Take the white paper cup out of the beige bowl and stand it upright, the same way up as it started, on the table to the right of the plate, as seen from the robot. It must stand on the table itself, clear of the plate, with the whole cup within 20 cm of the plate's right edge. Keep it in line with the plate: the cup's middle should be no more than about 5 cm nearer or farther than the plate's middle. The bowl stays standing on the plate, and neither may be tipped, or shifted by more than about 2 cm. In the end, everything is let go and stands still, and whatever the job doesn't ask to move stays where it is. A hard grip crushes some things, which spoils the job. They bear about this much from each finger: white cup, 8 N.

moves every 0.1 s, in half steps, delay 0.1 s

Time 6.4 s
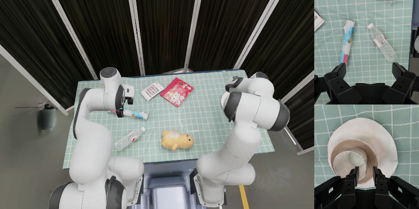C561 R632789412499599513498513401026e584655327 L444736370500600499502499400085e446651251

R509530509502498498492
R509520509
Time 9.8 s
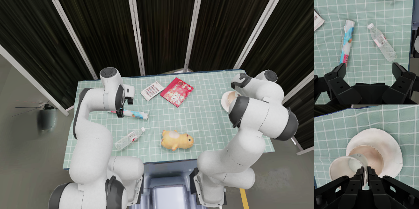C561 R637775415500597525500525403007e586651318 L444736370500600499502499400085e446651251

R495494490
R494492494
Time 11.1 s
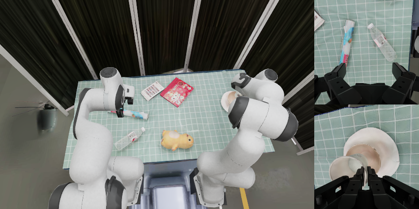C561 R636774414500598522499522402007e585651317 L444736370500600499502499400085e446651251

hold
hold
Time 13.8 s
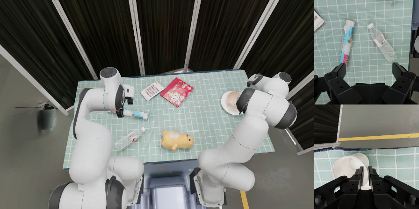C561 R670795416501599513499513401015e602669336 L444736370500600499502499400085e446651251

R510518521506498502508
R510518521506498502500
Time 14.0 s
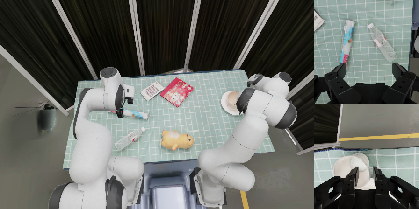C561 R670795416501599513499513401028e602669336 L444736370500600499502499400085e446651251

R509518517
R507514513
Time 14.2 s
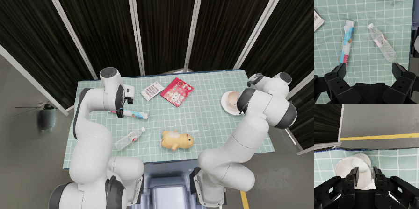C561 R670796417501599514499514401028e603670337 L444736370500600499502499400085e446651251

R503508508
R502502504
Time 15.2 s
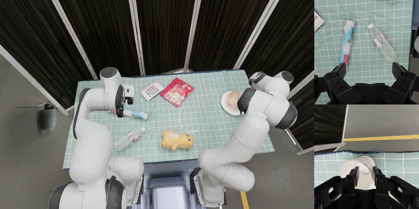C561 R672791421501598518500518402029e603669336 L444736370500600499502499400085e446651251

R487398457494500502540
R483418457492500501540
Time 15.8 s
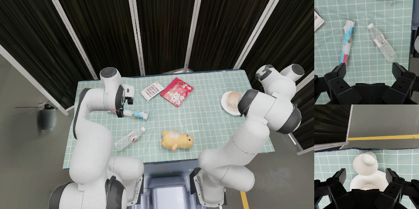C561 R673775420500598520500520402080e600662330 L444736370500600499502499400085e446651251

R487498467490502499500
R486496469492502499500
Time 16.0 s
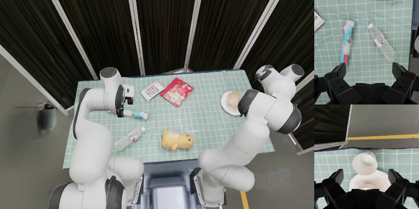C561 R672776419500598519500519402085e600662330 L444736370500600499502499400085e446651251

R488492475494502500500
R487490483
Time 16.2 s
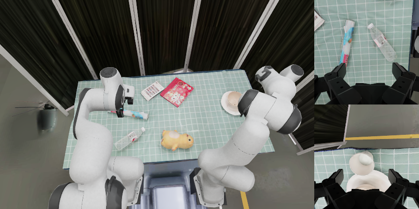C561 R672776417500599517500517401085e600662329 L444736370500600499502499400085e446651251

R491492491
R494496498
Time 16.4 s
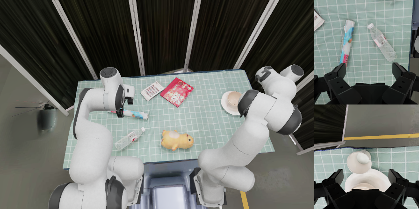C561 R671775415500599516499516401085e599661328 L444736370500600499502499400085e446651251

hold
R502504502
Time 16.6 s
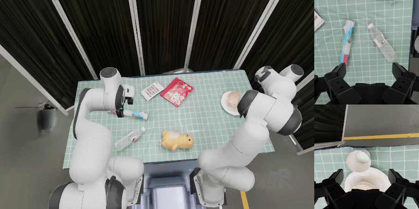C561 R670774415500599516499516401085e598660328 L444736370500600499502499400085e446651251

R504504502
R504502502
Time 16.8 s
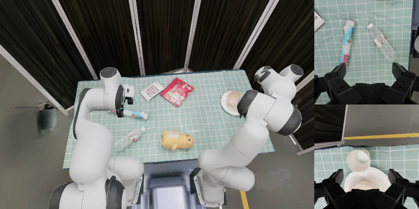C561 R670775415500599516499516401085e598660328 L444736370500600499502499400085e446651251

R504502504
R504502504
R504502504
R504502504
R504502504
R504502504
R504502504
R504502504
R504502504
R504502504
R504502504
R504502504
R504502504
R504502502
hold
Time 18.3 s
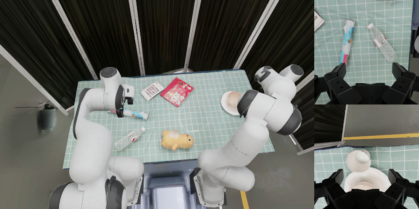C561 R671775415500599516499516401085e598660328 L444736370500600499502499400085e446651251

hold
hold
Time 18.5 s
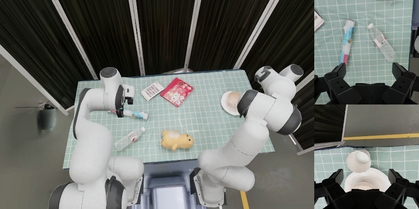C561 R671775415500599516499516401085e598661328 L444736370500600499502499400085e446651251

hold
hold
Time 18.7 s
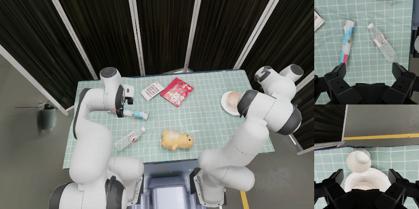C561 R671775415500599516499516401085e598661328 L444736370500600499502499400085e446651251

hold
hold
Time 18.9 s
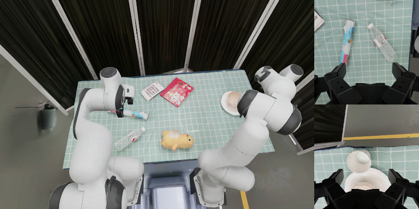C561 R671775415500599516499516401085e598661328 L444736370500600499502499400085e446651251

done
